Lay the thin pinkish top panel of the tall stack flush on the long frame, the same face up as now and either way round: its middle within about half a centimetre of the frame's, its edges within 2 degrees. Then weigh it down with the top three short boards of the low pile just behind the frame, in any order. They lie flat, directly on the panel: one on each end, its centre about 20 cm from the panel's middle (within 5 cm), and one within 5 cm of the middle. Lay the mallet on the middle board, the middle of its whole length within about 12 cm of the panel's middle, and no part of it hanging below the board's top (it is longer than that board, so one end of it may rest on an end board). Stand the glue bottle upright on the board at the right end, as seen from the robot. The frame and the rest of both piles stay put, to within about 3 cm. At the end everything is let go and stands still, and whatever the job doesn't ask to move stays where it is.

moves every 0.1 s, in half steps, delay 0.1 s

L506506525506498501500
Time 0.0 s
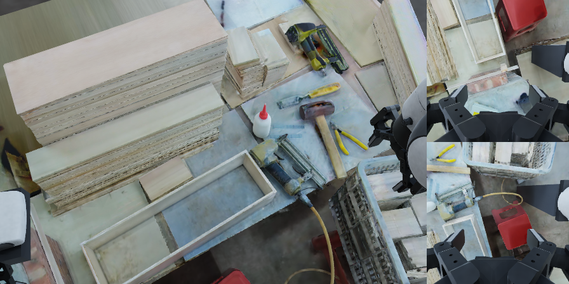C562 R578650316499600498529498404085e613565204 L422649273501600501525501403085e452564159

L512512549511498504500
L520520568515496507500
L519520570515496507500
L516516570517496506500
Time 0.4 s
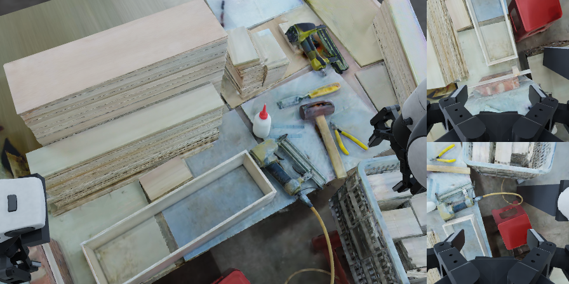C562 R578650316499600498529498404085e613565204 L425652286496599512527512404085e451563163

L510510541510498503500
L511512544510498503500
L513512557513496506500
L518518574516496508500
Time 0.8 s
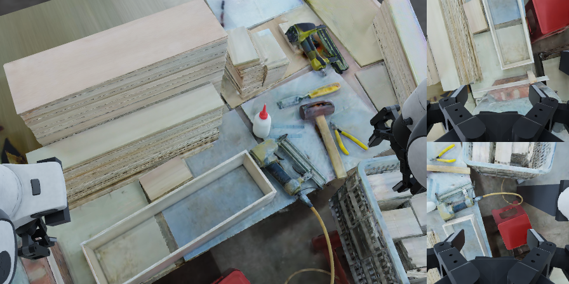C562 R578650316499600498529498404085e613565204 L428654296493597522528523407085e451560170

L510516548509496505500
L507510546510496503500
L508508556513496506500
L519518572516498508500
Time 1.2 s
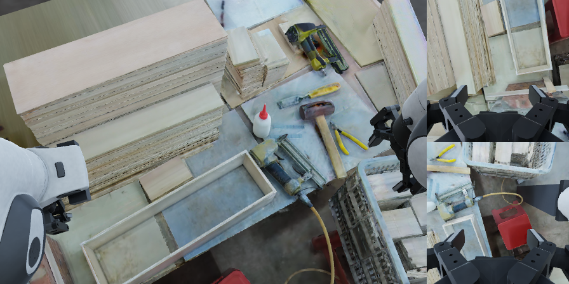C562 R578650316499600498529498404085e613565204 L430656308489595530529532410085e450559179

L510518548510498503500
L505510545511496504500
L508508556515496507500
L521518573516496508500
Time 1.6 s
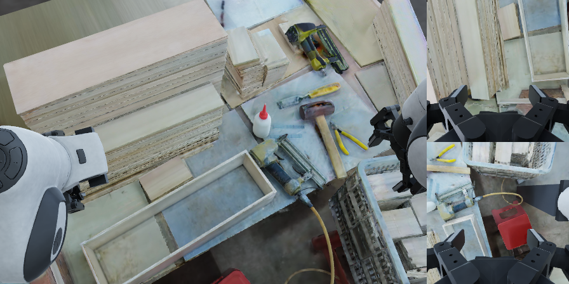C562 R578650316499600498529498404085e613565204 L433659319484591539529542414085e450558189

L511518551510498503500
L503510549511496504500
L510508557515496507500
L521518573516496508500
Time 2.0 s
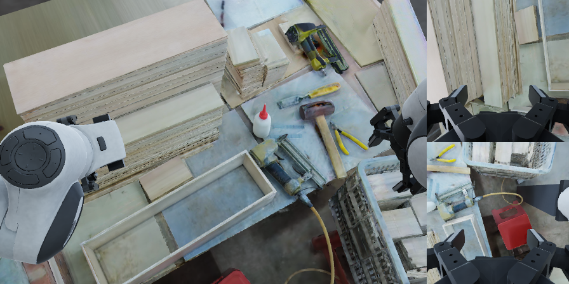C562 R578650316499600498529498404085e613565204 L436661330480586547529551419085e448558199

L511516551510496503500
L505510550511496504500
L513510557515498507500
L520518575517496506500
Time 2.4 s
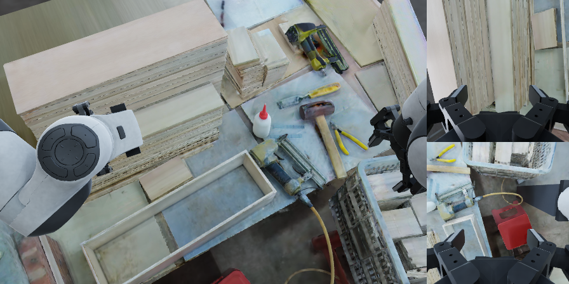C562 R578650316499600498529498404085e613565204 L439664342476580555529560425085e443560211

L507514554510496503500
L508508549511496504500
L514508555515496507500
L518518574518496509500
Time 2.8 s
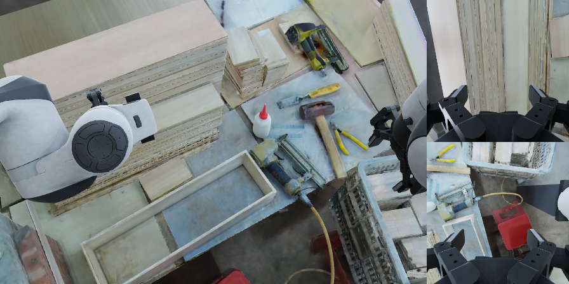C562 R578650316499600498529498404085e613565204 L442666353472574561529567432085e436563222

L510518553511498504500
L505510550511498504500
L508506556514496504500
L520516575517496506500
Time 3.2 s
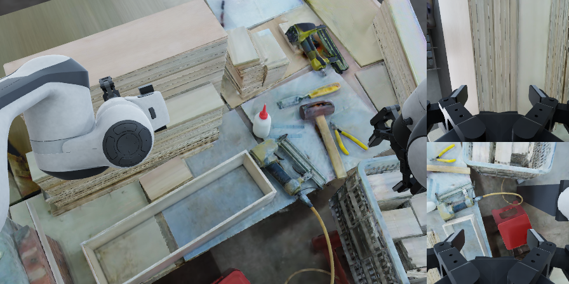C562 R578650316499600498529498404085e613565204 L444669365468567567527574439085e433569232

L516518551511498504500
L503512549511498504500
L501510557513498506500
L509524573516496505500
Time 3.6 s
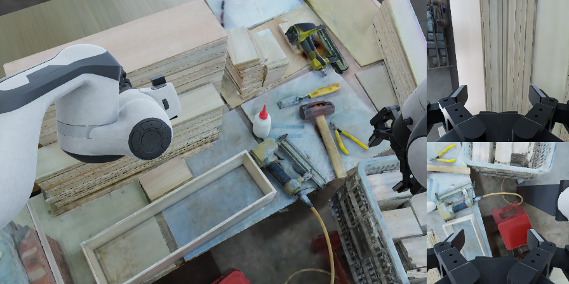C562 R578650316499600498529498404085e613565204 L446671376464559572525581447085e432575241

L511524551510496503500
L494518548506498501500
L484516549504500500500
L484530553503500502500
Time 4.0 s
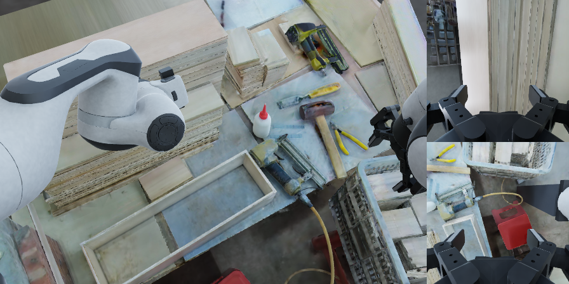C562 R578650316499600498529498404085e613565204 L446676387462554575525584452085e432583250

L492532544
L496518530
L492514521
L489522514
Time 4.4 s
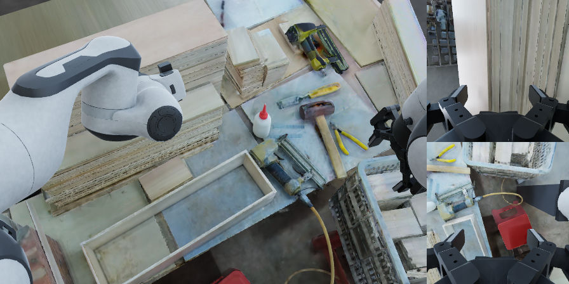C562 R578650316499600498529498404085e613565204 L444681393461554575524584452085e431590256

L493520515
L497512512
L498506508
L498510503
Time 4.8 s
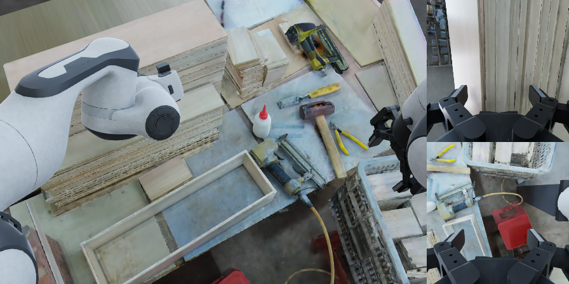C562 R578650316499600498529498404085e613565204 L443684395461554575524584452085e430593257

L499514502
L501518503
L501514503
L499514502
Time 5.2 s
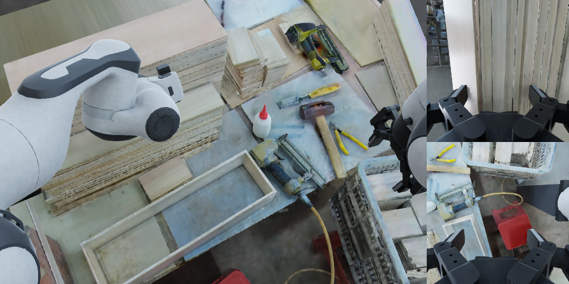C562 R578650316499600498529498404085e613565204 L443685396461553575524585452085e430593258

L500514500
L500514500
L500514500
L500514500
L500514500
L500514500
L500514500
L500514500
L498514499
L498514499
L498514499
L498514499
L500508496
L502502492
L509502482
L512504472
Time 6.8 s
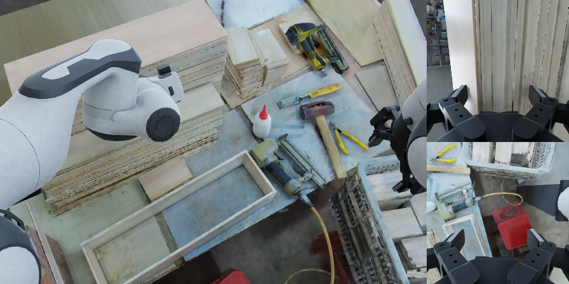C562 R578650316499600498529498404085e613565204 L444685395462553575524585452085e431592257

L514504469
L513504471
L513504471
L511504470
